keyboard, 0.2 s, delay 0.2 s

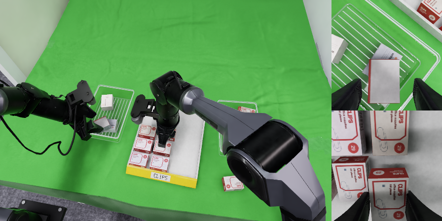R 5 623 305, 0 100 -2, 21 2 98, 36. L -216 610 334, 47 86 22, 48 -3 -87, 53. Camera 689, 0 85 52, 100 0 0

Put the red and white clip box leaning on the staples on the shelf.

R> f4 x7 L> d2 f4 w1 z2
